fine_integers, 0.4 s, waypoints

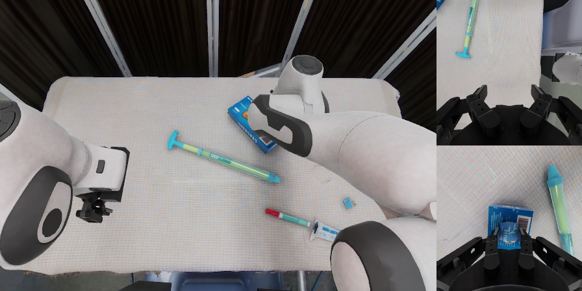R 616 -163 87, -1 5 -100, -77 63 4, 36. L 332 243 309, -1 -1 -100, -100 -1 1, 85. Camera 233 3 870, 37 1 -93, 6 -100 1
61604,-16258,8735,-13380,28293,724,3594,33151,24343,30887,22280,-21949,76,8494

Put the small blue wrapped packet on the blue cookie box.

62245,-16456,8455,-13307,28441,-22,0,33149,24343,30885,22279,-21948,76,8495
